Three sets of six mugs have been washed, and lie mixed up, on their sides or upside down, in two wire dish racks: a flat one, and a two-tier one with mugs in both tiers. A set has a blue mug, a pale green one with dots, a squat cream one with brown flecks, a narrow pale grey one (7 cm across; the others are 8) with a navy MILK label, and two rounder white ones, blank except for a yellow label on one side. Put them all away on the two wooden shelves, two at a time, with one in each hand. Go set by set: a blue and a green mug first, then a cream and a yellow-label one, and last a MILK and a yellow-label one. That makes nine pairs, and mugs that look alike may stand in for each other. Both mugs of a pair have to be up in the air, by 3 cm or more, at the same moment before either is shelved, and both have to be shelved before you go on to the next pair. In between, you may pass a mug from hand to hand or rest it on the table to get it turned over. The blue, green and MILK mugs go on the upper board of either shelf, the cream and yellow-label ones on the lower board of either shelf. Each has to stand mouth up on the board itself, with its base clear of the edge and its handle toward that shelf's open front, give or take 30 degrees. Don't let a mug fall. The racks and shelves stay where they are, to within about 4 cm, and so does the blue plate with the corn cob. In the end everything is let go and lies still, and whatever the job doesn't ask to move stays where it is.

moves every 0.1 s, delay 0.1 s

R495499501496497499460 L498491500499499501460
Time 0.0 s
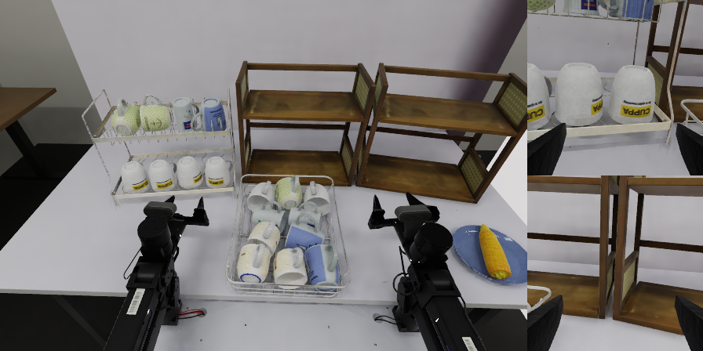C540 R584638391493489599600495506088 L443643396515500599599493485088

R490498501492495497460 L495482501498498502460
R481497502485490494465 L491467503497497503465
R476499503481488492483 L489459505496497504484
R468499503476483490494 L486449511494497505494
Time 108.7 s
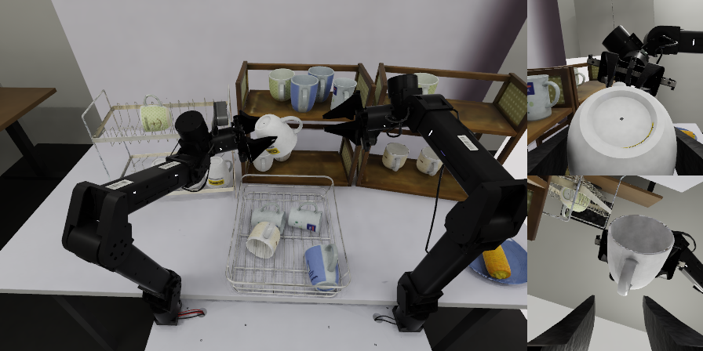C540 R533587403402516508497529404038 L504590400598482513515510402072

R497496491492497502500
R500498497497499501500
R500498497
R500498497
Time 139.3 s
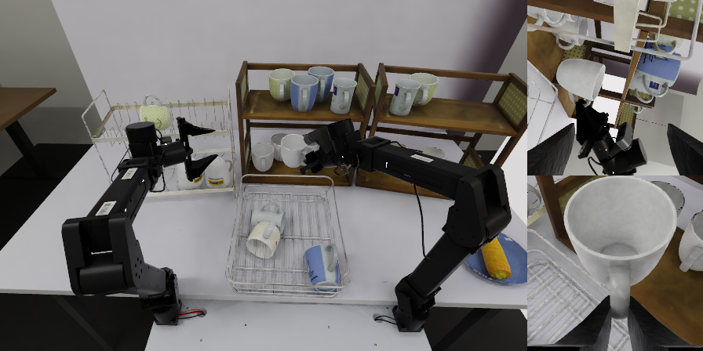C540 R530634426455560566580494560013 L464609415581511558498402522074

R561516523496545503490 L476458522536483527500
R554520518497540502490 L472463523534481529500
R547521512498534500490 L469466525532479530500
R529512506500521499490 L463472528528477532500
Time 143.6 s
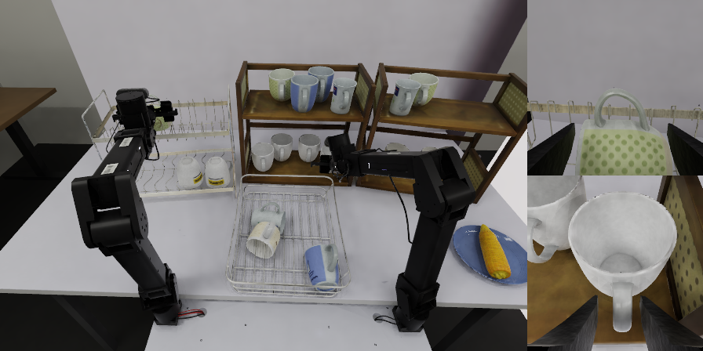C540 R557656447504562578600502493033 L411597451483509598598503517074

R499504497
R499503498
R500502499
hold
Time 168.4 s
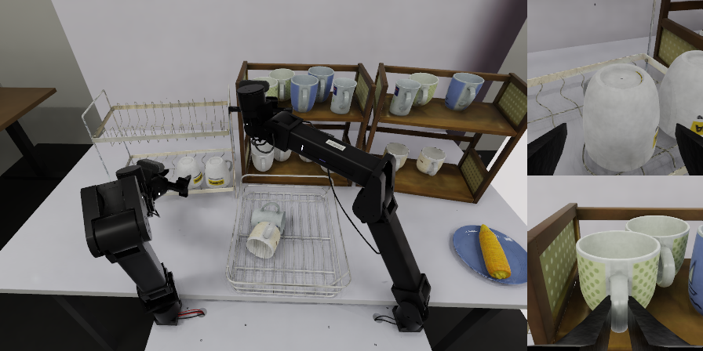C540 R496592445507509599600500493013 L429648428536525590593501462087

R497501500
R497501500500499500522
R497501500500499500522
R498502500500499499516
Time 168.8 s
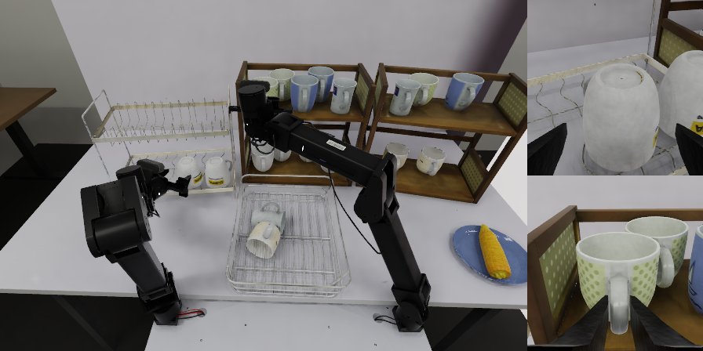C540 R496592445507508599600502493025 L429648428536525590593501462087

R497506500
R497505500
R498503499
R498503499
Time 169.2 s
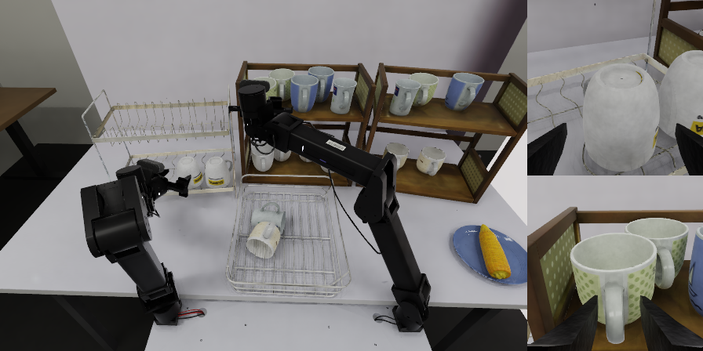C540 R496592445507508599600501493033 L429648428536525590593501462087

R499503500
hold
hold
hold
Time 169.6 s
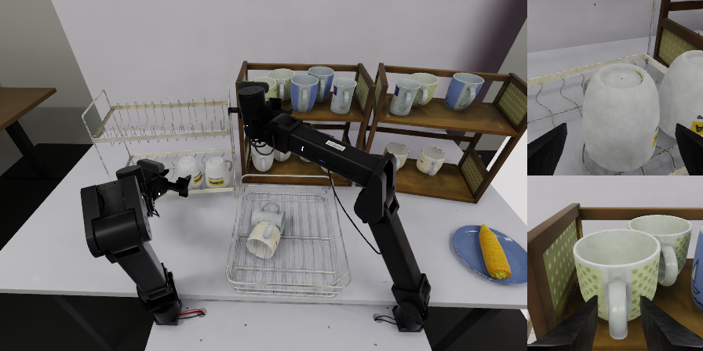C540 R495593445506509599600500494033 L429648428536525590593501462087

hold
R500498488
R499497476
R496494457500498498505
R496494447499497495505
R492499444496492481500
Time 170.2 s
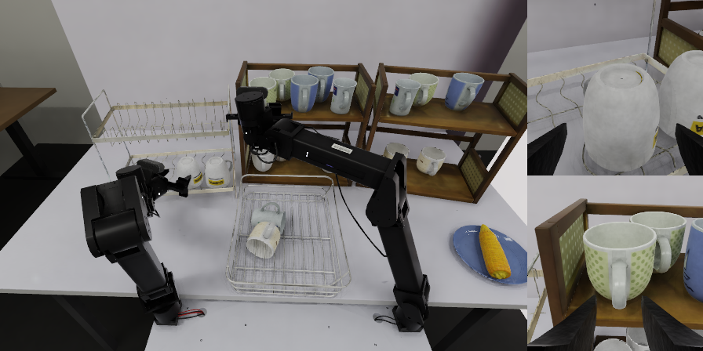C540 R494592433504510599600497497037 L429648428536525590593501462087

R489507445492486468500
R489516451491483460500
R490521455492481458500
R492525459493480457500
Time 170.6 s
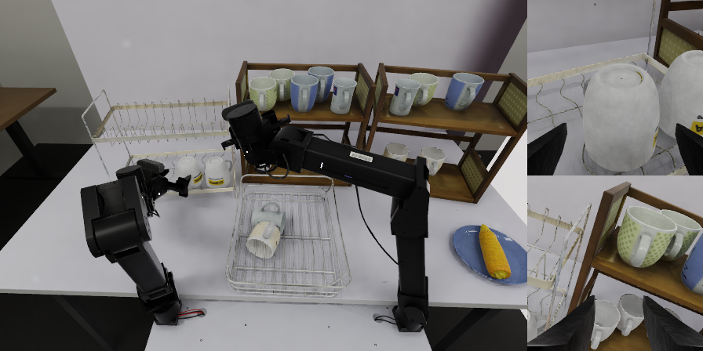C540 R490593414492518598593467514038 L429648428536525590593501462087

R493527460493480457500
R496530461494479458500
R498532462494479459500
R501533463495479459500
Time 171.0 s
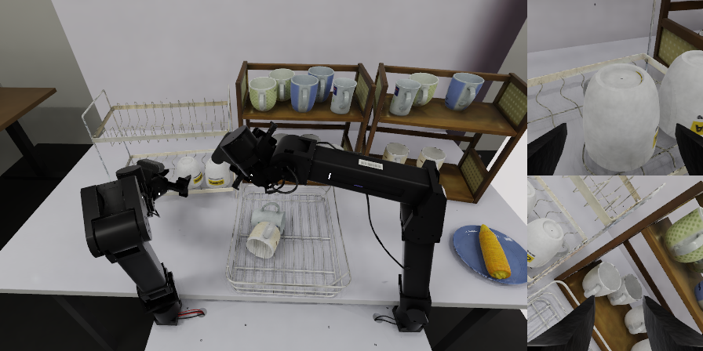C540 R487604397480537591550424542038 L429648428536525590593501462087

R503535464495479459500
R506536465495478459500
R509537466495478460500
R512538467494478459500
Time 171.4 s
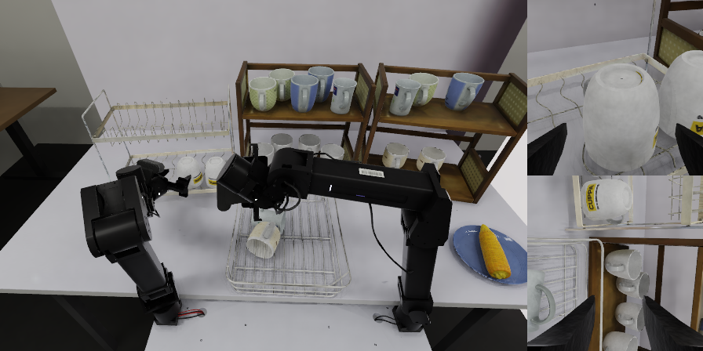C540 R488617383479554581492416554038 L429648428536525590593501462087

R515538467494478459500
R519538469494479459500
R522537470494479459500
R524533475494481462500
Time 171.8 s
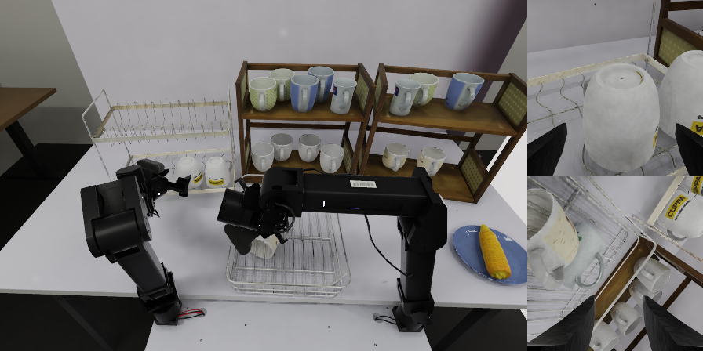C540 R493631371490569572438439550038 L429648428536525590593501462087

R525530478494483464500
R517517487496490478500
R508507495498496490500
R503500499
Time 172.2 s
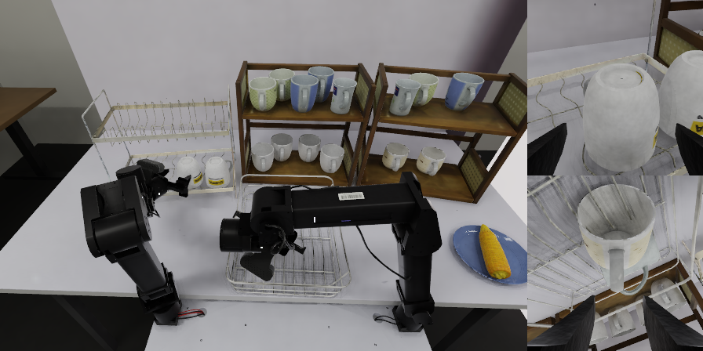C540 R500640364503575566414469540038 L429648428536525590593501462087

R502500500
hold
hold
hold
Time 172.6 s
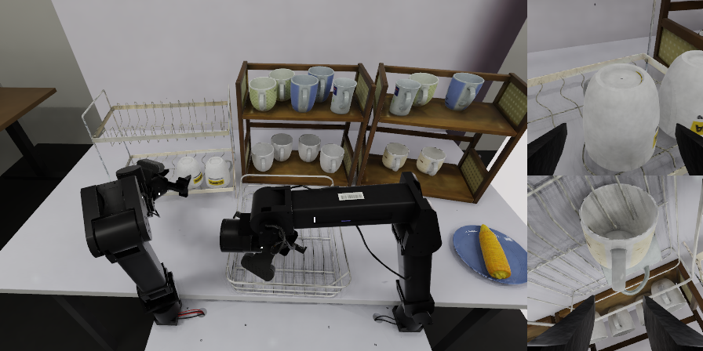C540 R500640364504575566413470539038 L429648428536525590593501462087

hold
hold
R499507506501500501500 L503501508
R498514513 L507502516
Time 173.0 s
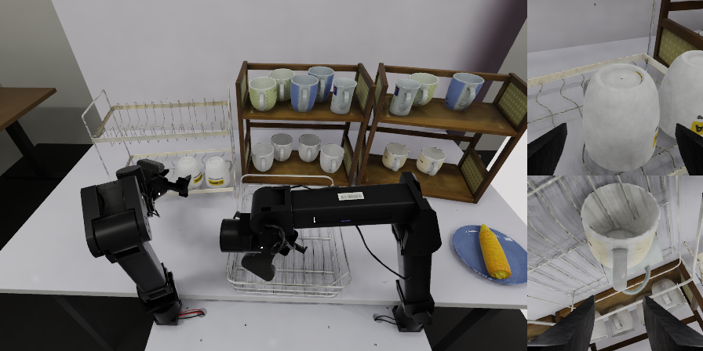C540 R500641364504575566413471539038 L429648429536525590593501463087

R498516517 L509503522
R498514516 L509504524
R498510512 L506505520
R499508509 L504504516
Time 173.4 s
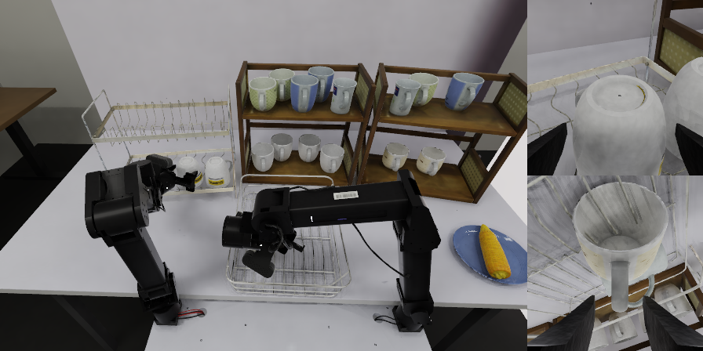C540 R500647369505575566413470540038 L433650437537525589592501462087

R499504505 L503502512
R499500502 L503502510
R500499501501500501462 L502501506
R500499500501500501462 L500501502
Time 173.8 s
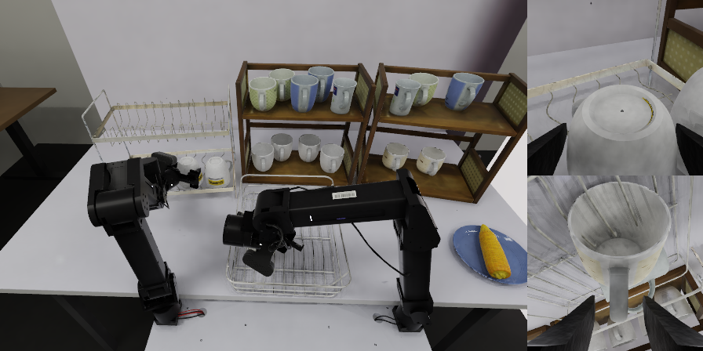C540 R500648371504575566413470539031 L434651441536525590592501462087

R500499500501500501477
R500499501501500500488
R500499501501500500488
R500499500501500500488
L500500500500500499460
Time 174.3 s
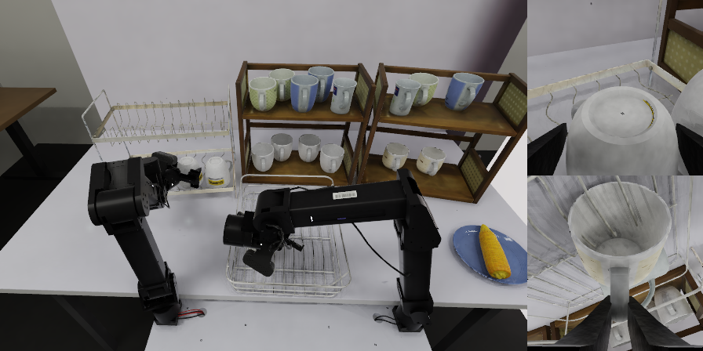C540 R500648371504575566413470539013 L434651442536525590593501462087

L500500500500500499460
L500500500500500500460
L500500500500500500460
L500501500500500500460
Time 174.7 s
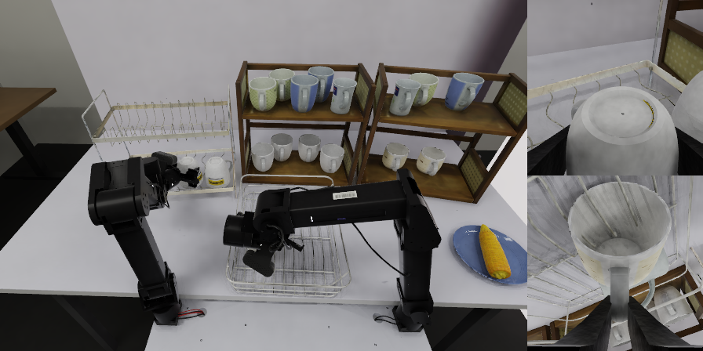C540 R500648371504575566413470539013 L434651442536525590593501462073

hold
hold
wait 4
R500489501 L500492494
R500479502 L501484489
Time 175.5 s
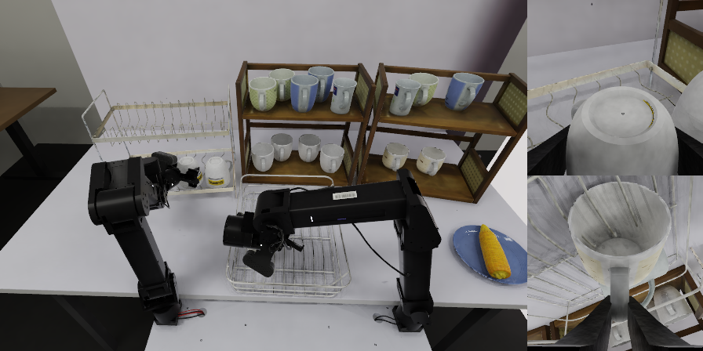C540 R500648371504575566413470539013 L434650441536525590593501462073

R499470500 L501472486
R499469498 L502461486503501501490
R503469503500502503490 L500469481501500496490
R508469509500505506490 L500481475497500490490
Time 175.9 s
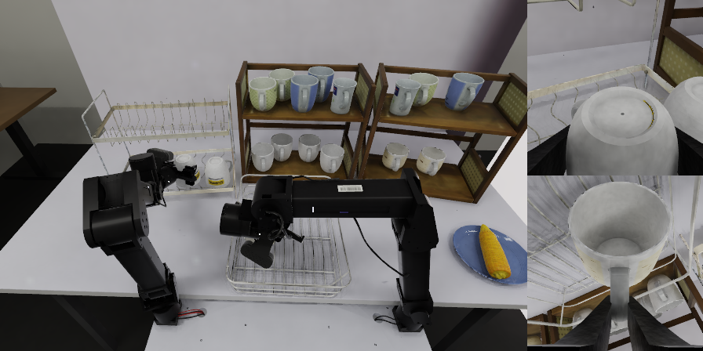C540 R499638370503575567413469539013 L434643435535527590593498464073

R517463521499512514490 L504486470493499478490
R525458528498517521490 L510483467491498468490
R536461536498522527490 L519470473492501461490
R542467538498525530490 L525462479493503458490
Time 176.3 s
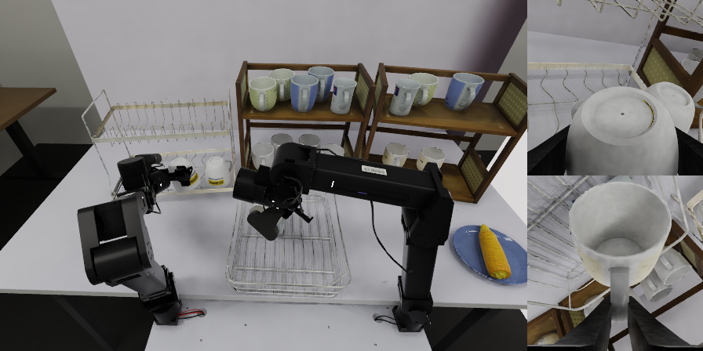C540 R507624379501575566428455552013 L434639424539527588590467471073

R548479539497528530490 L531458484491506457490
R550489538496529530490 L533458486489508458490
R553499535496530529490 L534463489486510459490
R554503533497531529490 L535466490484512461490
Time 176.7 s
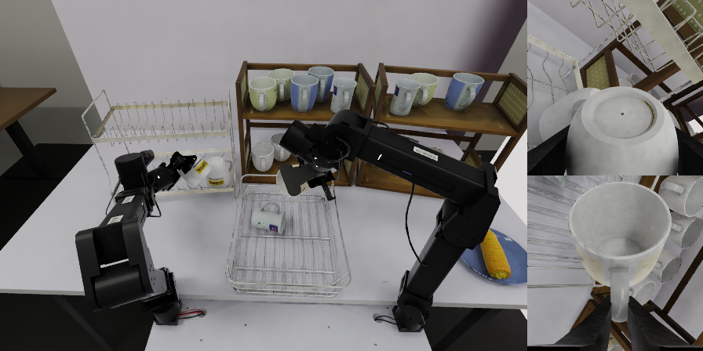C540 R530618394501577564471439574013 L444627418554516583558421478073

R554509528498532529490 L534470493481512463490
R554513526499532528490 L533471494480512465490
R553518521499532528490 L532473496478512467490
R553520519500532527490 L532473496476512468490
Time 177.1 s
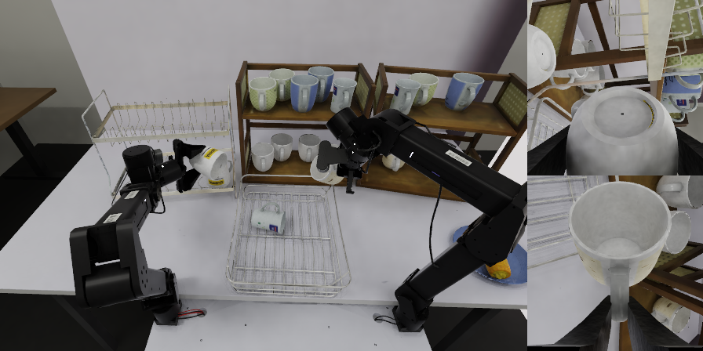C540 R555624404506580559524441577013 L456621416570510571512401501073

R551525513501531525490 L532473496474513470490
R549529510501530524490 L533474496473514471490
R547531506503530525490 L534474496472514473490
R547531505505531525490 L535473495471514474490
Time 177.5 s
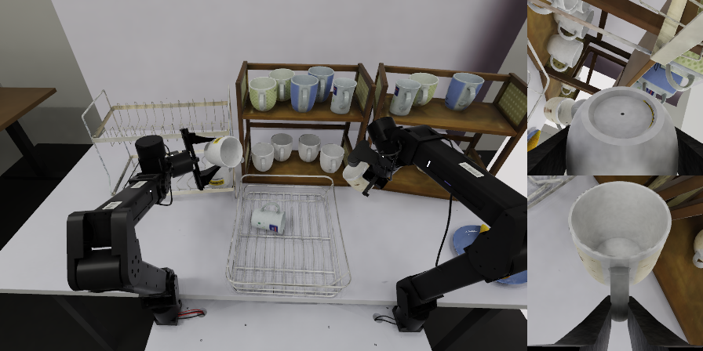C540 R579637406511585552568455558013 L468615416582505556478411540073

R545521512511530525490 L535470495470515476490
R543511521516529524490 L535469496470516477490
R546498530524527524490 L529472496476513482490
R549491533528526523490 L523476496481510487490
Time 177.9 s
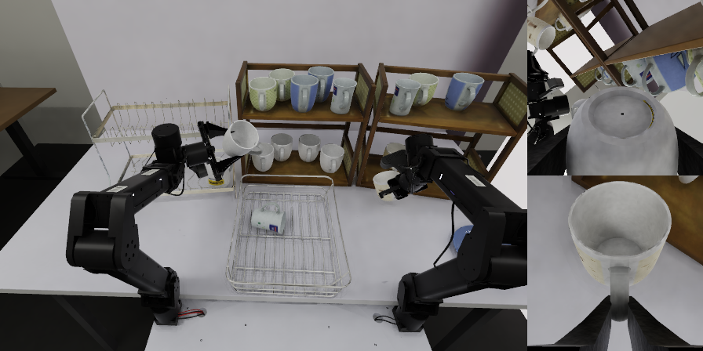C540 R601649407513584553595474518013 L482609415592500540467445576073

R546489529527522519490 L512482497491506493490
R541488523526517515490 L504488497499503497490
R529487517522510511490 L501490498503501499490
R521486514518506508490 L501490498504501499490
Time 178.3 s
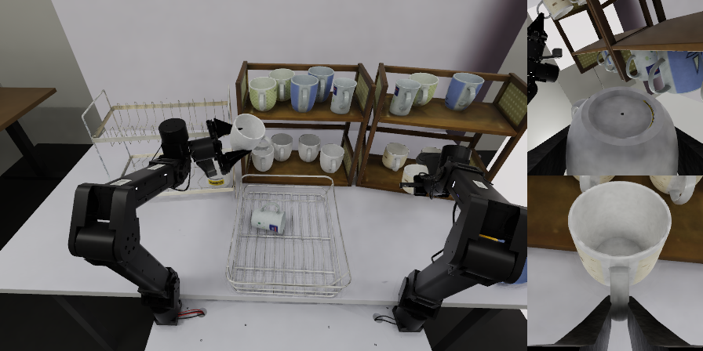C540 R620651411518572567598494480013 L486606415594498534468460586073

R507484513513501504490 L501491498504500499490
R499485512510497502490 L501491498504500499490
R495485511508496500490 L500493498503500500490
R495486511508496500490 L500495499
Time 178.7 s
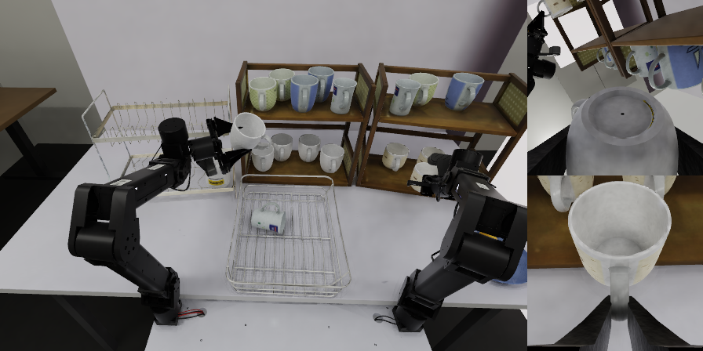C540 R625651412519568570596500474013 L486604414594497533468458585073

R497486511508496500490 L500497499
R497486510508496500490
R497488508506497500490
R498492505504498500490
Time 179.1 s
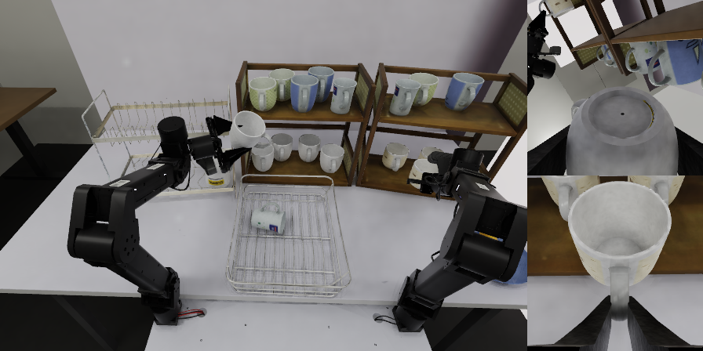C540 R624649414518565574597501476013 L486603414594496533468458585073

R499496503
R499497502
hold
hold
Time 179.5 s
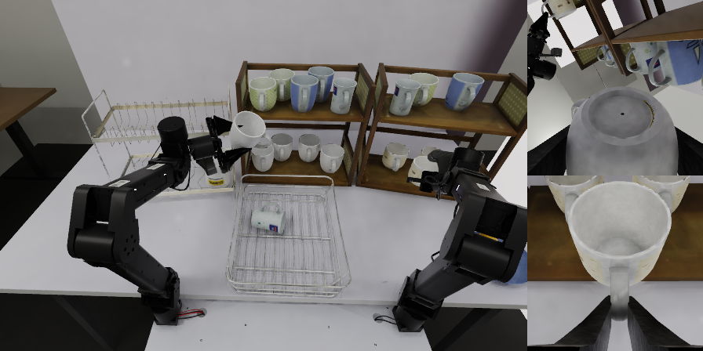C540 R624648415517563576597502477013 L486603414594496533469457585073

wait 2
R503506510
R506512519
R508516527
R508516529500500499490
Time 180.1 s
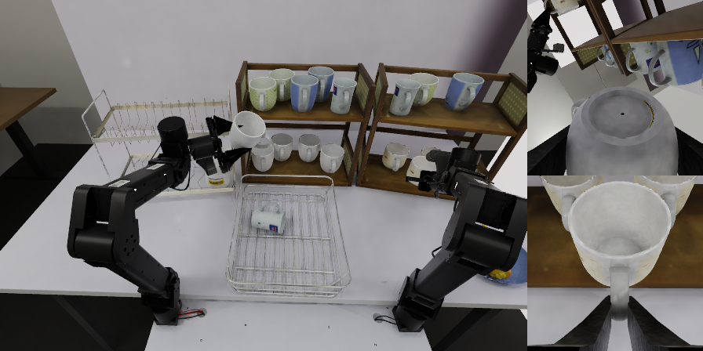C540 R625651419516564576597503478013 L486603414594496533469457585073

R508512526
R506510520
R504508512
R503508506
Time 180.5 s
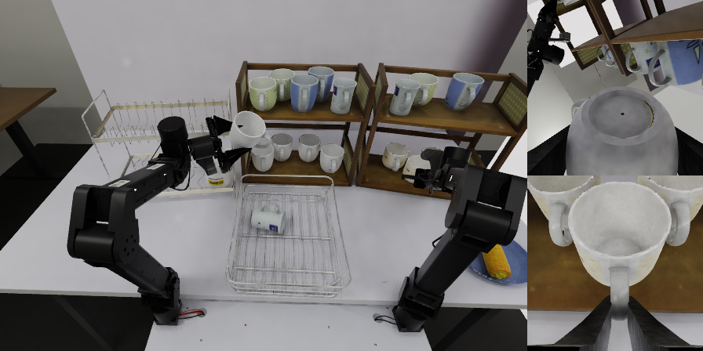C540 R627656428515563576598502478013 L486603414594496533469457585073

R502508503
R502509501
R501508499
R500506498
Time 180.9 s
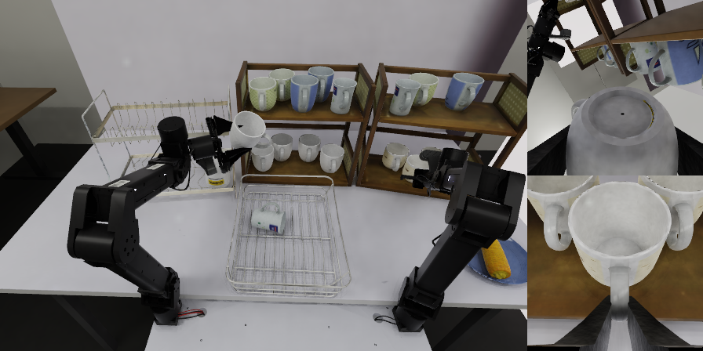C540 R628658430516562577598502478013 L486603414594496533469457585073

R500504498499501499522
R501505498499501499522
R500507497498501500516
R499514493494501502500
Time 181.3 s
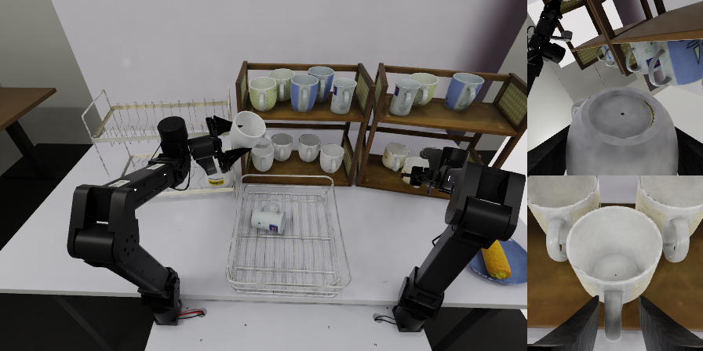C540 R628656431517559579598501479032 L486603414594496533469457585073

R499513493495501501500
R499509495497501501500
R500504498
hold
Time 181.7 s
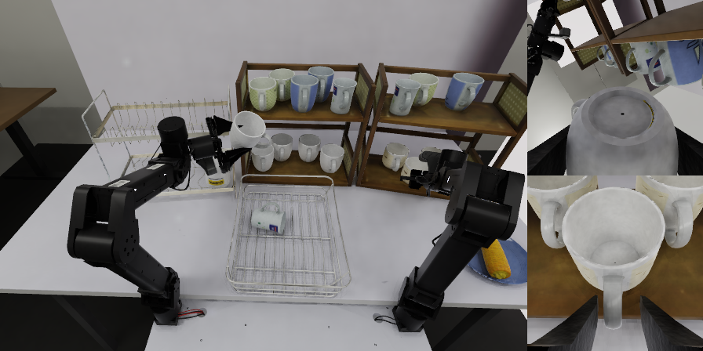C540 R628659429517562576597501478033 L486603414594496533469457585073

hold
hold
hold
R498493492
R496486484
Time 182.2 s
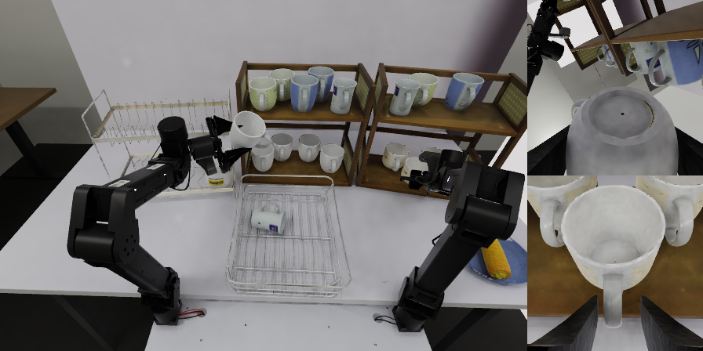C540 R628659429517563576597501477033 L486603414594496533469457585073

R497482475
R498484470
R488483480499496500505
R478480492501493500505
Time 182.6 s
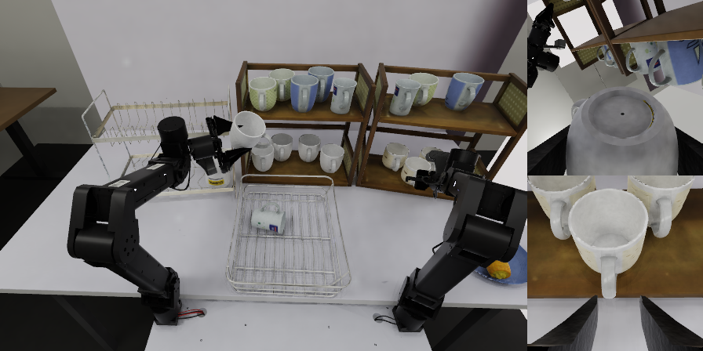C540 R627651420518562577597501476035 L486603414594496533469457585073

R459472507505485499500
R446464517508479497500
R437463520510475497500
R435465518510475498500
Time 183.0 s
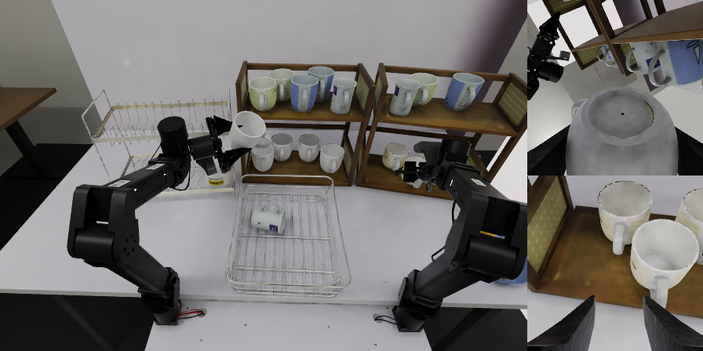C540 R611641423503556583600500496038 L486603414594496533469457585073

R433466514509475499500
R431466510510474499500
R430468504509474499500
R430468500510474499500
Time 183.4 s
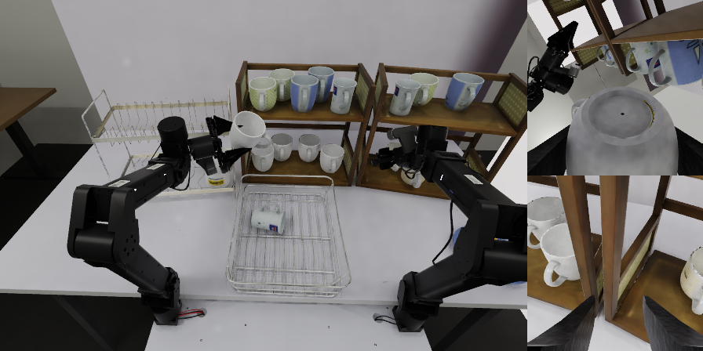C540 R585628428476546585596497529038 L486603414594496533469457585073

R430470494509475500500
R430472489509475500500
R430472483509474501500
R431473480508474501500
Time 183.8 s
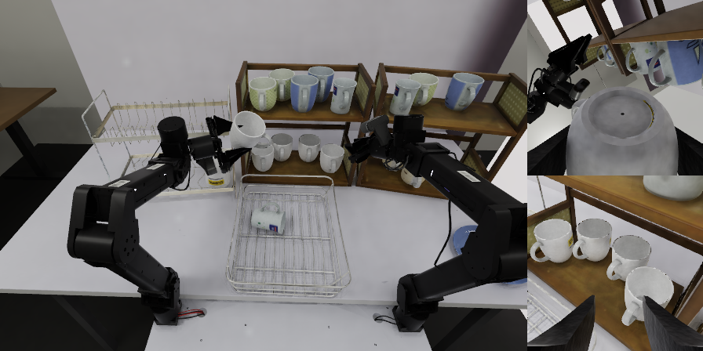C540 R558618426449538577581492558038 L486603414594496533469457585073

R433474474508474501500
R435476469508475502500
R437477464507475502500
R439477460507474502500
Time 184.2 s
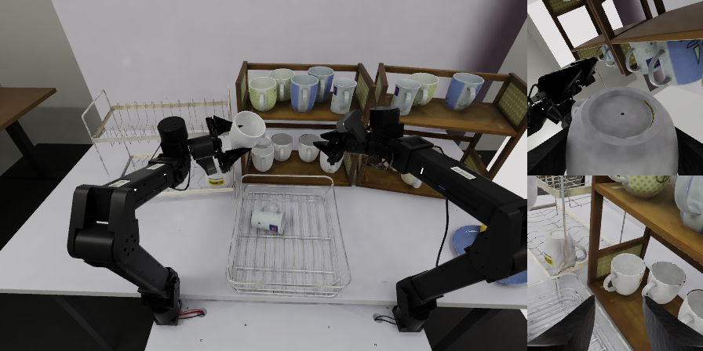C540 R532609416425530559558487581038 L486603414594496533469457585073

R450481461506477502500
R459485464505480502500
R478491479503489501500
R492495492502496501500
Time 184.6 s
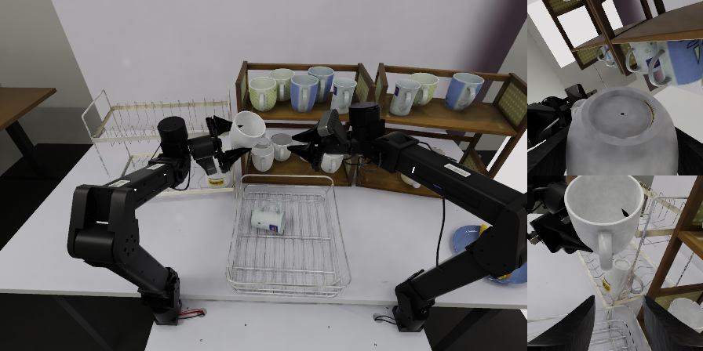C540 R513603403411525537534483592038 L486603414594496533469457585073

R500497499
R501497500
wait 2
R487500504
R473502508500499499500
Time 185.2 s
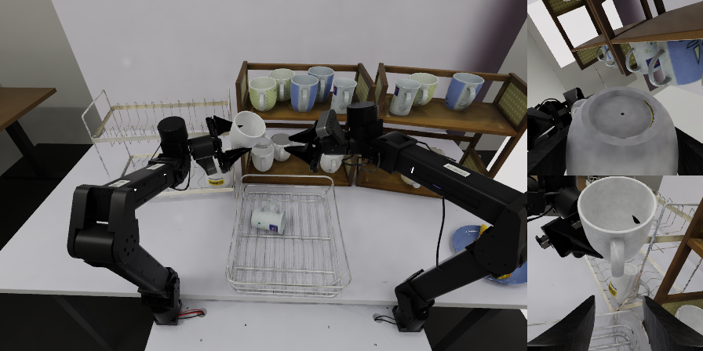C540 R512602402410525536532482593038 L486603414594496533469457585073

R470505510
R474506511
R481502508
R486501506
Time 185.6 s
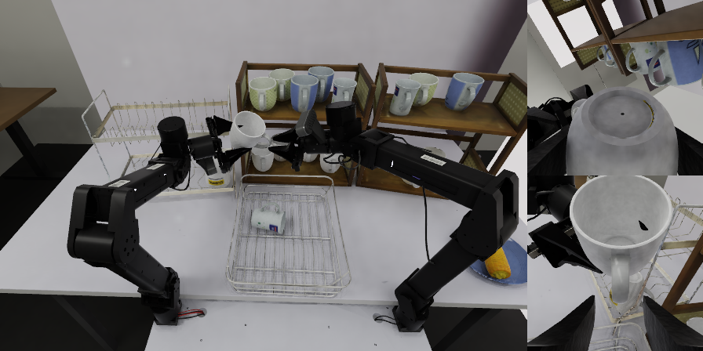C540 R501605406410527535531482593038 L486603414594496533469457585073

R493499503
R497498502
R499498500500500501462
R499499500500500501462
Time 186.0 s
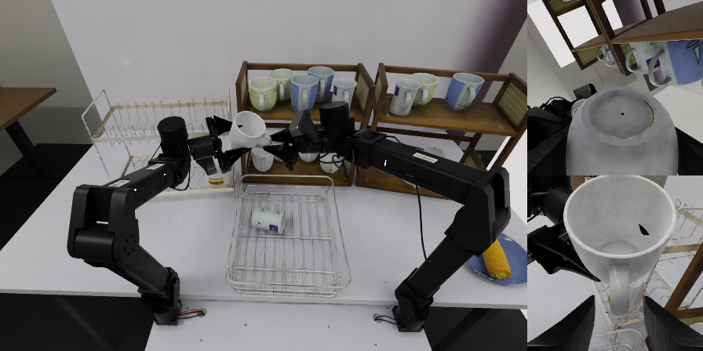C540 R499605407410526535531482593031 L486603414594496533469457585073

R499499500500500500478
R499500500500500500488
R499500500500500500488
R499500500500500500488
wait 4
L500501500500501500515
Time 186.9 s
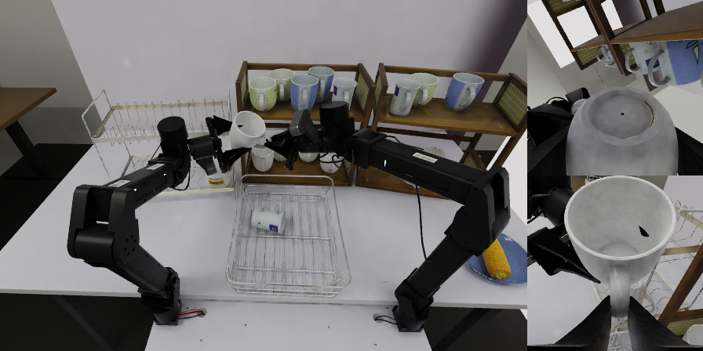C540 R499605407410526535531482593013 L486603414594496533468457585073

L500501500500501500515
L501500500500501500513
R501492500502499502490 L500505501
R501490500503499503490 L500505501
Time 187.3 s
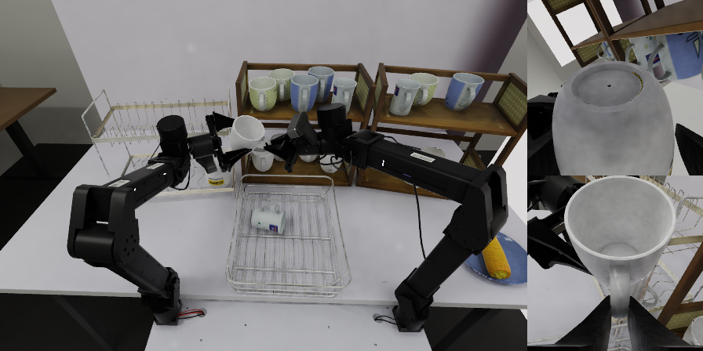C540 R498608408411529535532484593013 L486602414594495533469455584087

R500491499503499503490 L500504501
R500493499 L500503500
L500502500
hold
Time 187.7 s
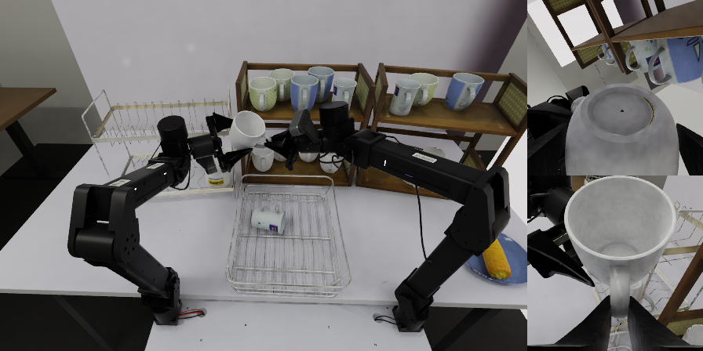C540 R499605407410525535531482593013 L486603414594496533469457585087

L488502496
L477503493
L471499487
L469496484
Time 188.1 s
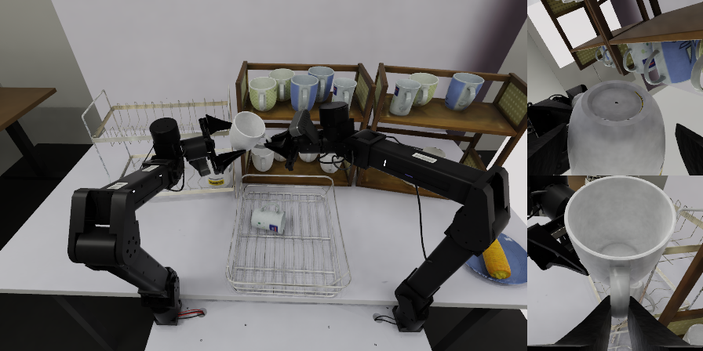C540 R499606407410525535531482593013 L480604413594496534468457585087

R517505506496507498490 L474509490495498499500
R535510512492514497490 L480525497488494498500
R555517518488523495490 L483544511477486496500
R565524518485528494490 L483556521470479495500
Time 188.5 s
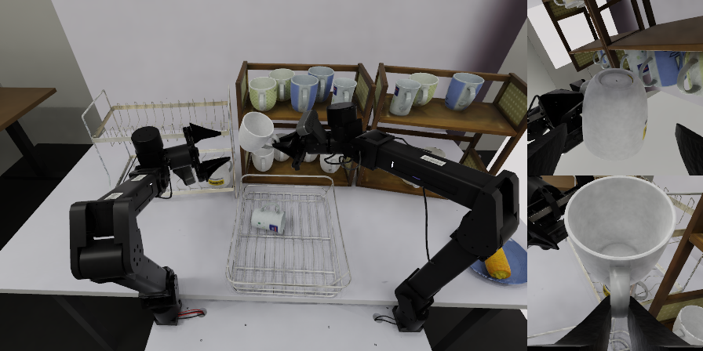C540 R507607409414529543540487590013 L470610410592499539463467587087

R569529512483530494490 L476560531469471498500
R570531507484530494490 L470559536472468502500
R569533502484529494490 L464552536477467508500
R568534500485529495490 L462547533480469512500
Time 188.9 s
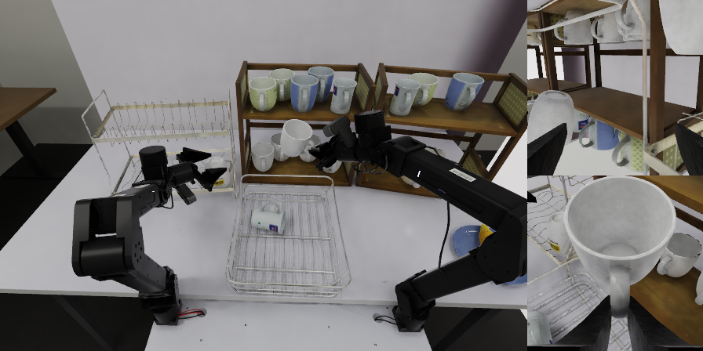C540 R530615413434543562568497573013 L463629420576515563437495578087

R567537496485529495490 L471537523486477512500
R566538493485530495490 L479531515489484511500
R562541490485529494490 L489517507494492507500
R558542488486528494490 L495505503498496503500
